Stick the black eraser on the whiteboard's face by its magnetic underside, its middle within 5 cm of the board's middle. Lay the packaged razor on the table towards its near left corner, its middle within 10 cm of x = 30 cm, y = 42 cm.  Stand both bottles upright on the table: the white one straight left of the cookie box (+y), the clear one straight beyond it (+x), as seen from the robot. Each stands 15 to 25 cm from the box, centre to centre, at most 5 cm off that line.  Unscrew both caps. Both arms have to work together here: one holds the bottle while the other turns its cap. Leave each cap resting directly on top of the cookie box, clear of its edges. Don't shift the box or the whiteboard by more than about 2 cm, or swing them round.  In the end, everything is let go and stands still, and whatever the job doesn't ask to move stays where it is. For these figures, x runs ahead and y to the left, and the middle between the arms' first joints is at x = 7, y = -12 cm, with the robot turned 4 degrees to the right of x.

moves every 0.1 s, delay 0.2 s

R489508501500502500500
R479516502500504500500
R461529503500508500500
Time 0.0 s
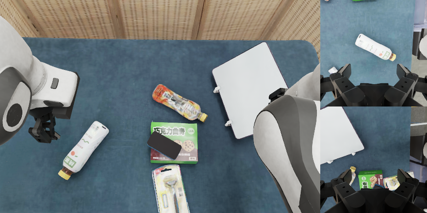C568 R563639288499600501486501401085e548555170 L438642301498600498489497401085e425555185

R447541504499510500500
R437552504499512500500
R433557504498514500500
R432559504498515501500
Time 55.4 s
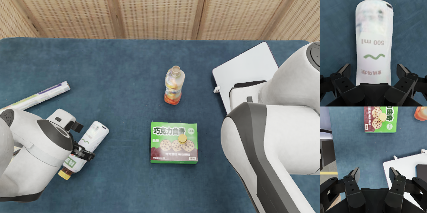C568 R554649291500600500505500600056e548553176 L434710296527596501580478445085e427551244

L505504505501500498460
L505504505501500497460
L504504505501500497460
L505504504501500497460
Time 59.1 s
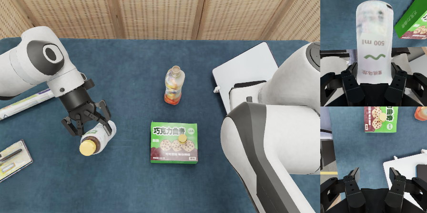C568 R554649291500600500505500600056e548552176 L455676297541557429591476534060e414557257

L520492513470486495490
L520490513473487494490
L518489513476488494490
L515488512480490494490
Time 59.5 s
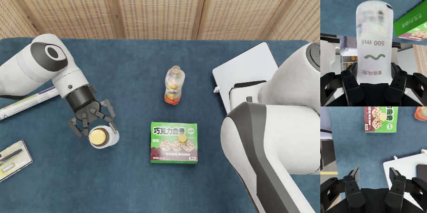C568 R554649291500600500505500600056e548552176 L459678298550538422586491550060e406566268

L512487512483491494490
L509486511487493494490
L507485510491495493490
L505485509494496493490
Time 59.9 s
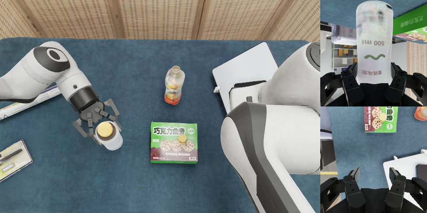C568 R554649291500600500505500600056e548552176 L462679298557526422581501559060e403572273

L505484509495497493490
L504484508495497493490
L504484508496498493490
L504485507496498493490
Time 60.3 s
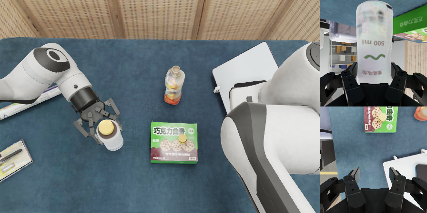C568 R554649291500600500505500600056e548552176 L463679299557524422580502560060e402574274

L505485507496498493490
L504486507496498493490
L504486507496497493490
L504486507496497493490
L504486507496497493490
L504485507496497493490
L504485507496497493490
L503488506497498494490
L502490505497499495490
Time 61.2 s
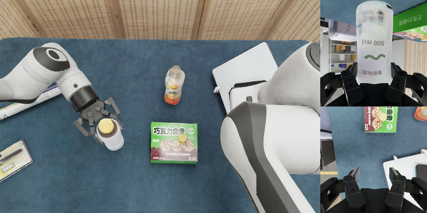C568 R554649291500600500505500600056e548552176 L463678299558523422580502560060e402574274

L503491504497499495490
L503491504497499495490
L503491504497499495490
L502491504497499495490
L502490504497499495490
L501492504498499496490
L501494503499499497490
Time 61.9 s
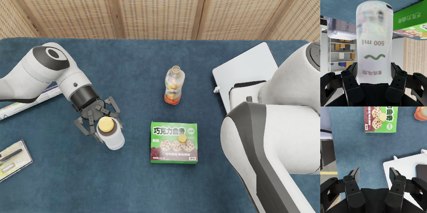C568 R554649291500600500505500600056e548552176 L463677300559521422580502561060e402574275

L501494503499499497490
L502494502499499497490e495504501
L502494502499499497490e495504501
R486500501500504500500 L502501502499499497490
R472499502500507500500 L501508502499499497490
R450498504500512501506 L501514503499499497490
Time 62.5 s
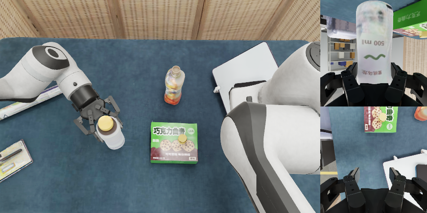C568 R554649291500600500505500600056e547552176 L463677300559521422580502561060e402575275

R433498505500516502506 L500520503
R419497506500519503508 L499521503
R414497507500521503500 L498521502
R411497509499522503508 L498518502
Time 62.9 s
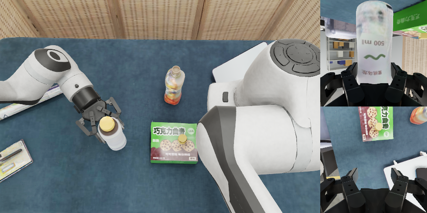C568 R538648293502600501519499598062e547552178 L464680300561518423579501562060e400577277

R411498510499523503500 L498515502
R411498511499523504506 L498512502
R411499512499523504500 L498511502
R410499512499523504508 L497511502
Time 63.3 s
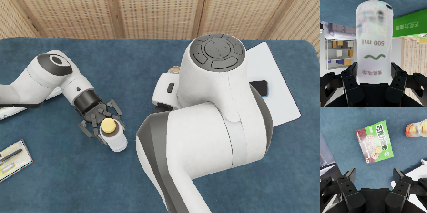C568 R516647295503600501537498593070e545550183 L464684300561517423578502562060e399581279

R410499512498523504505 L497512501
R413499512498522504507 L497512501
R417499513498521503500 L497512501
R429504515498519502500 L497510501
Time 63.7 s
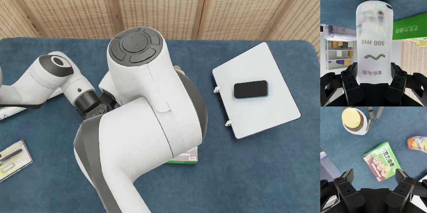C568 R490646298502600502557497582079e542548195 L464686300561517423578502562060e399582280

R437510515498517502500 L498508501
R455522514498513502500 L498505500
R470533512498509502500 L498504500
R484538509498505501500 L497504500
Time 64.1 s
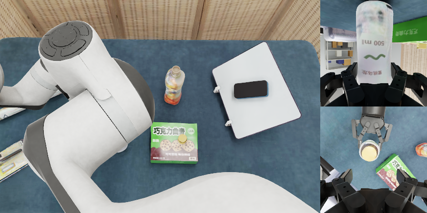C568 R468647300501600502571498570082e539548209 L464688301561517423578502562060e398583281

R493538506498503501500 L497504500
R496532504 L497504500
R498528503 L497504500
R500525501 L497504500
